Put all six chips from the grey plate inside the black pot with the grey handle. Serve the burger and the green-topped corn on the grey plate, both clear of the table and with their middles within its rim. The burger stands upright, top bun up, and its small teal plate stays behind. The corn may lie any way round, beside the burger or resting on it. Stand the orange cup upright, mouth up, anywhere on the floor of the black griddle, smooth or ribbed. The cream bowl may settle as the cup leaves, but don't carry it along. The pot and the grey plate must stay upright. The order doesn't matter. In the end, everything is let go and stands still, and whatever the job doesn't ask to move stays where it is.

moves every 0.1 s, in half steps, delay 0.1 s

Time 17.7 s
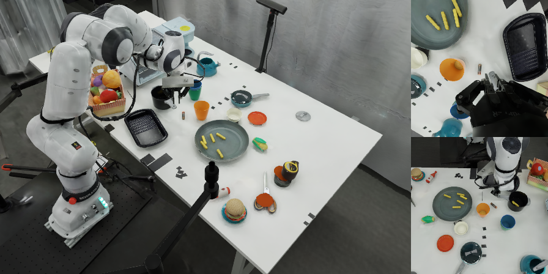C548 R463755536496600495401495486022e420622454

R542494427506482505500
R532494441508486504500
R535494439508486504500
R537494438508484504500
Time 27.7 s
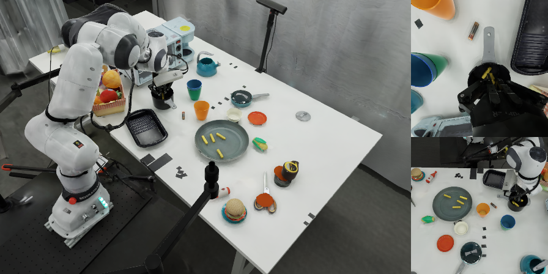C548 R442767561497600500415498448010e420634467

R509520506499506496490
R508520504499506496490
R508518504499506496490
R508512504499506496490
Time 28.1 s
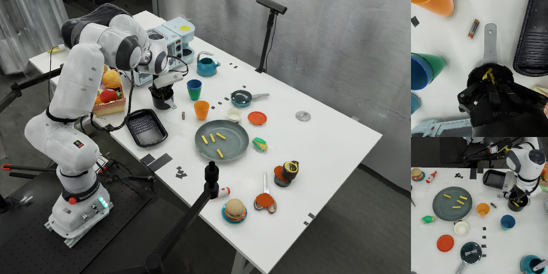C548 R441770561497600500415498448010e420636468

R508508504498506494490
R510502503498506494490
R510500503498506494490
R508500501499506496490
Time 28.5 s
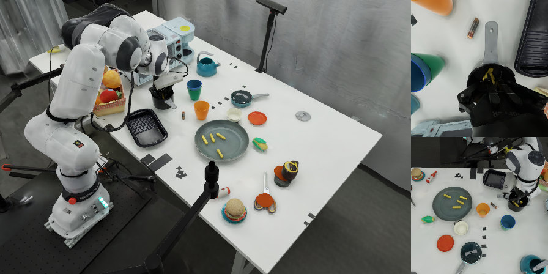C548 R441772562497600500415498448010e421637468

R508500501499506496490
R507502500499504496490
R503500500
R501500502
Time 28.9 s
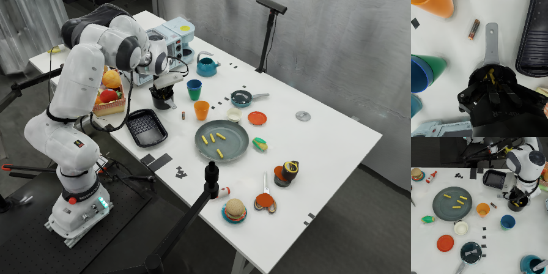C548 R443772562499600500413499450010e420637469

hold
hold
hold
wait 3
R499500498500500500514
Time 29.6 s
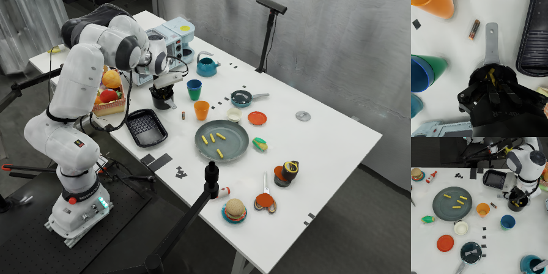C548 R443771562500600500413500450010e420637469

R499500498500500500512
R499500498500500500512
hold
hold
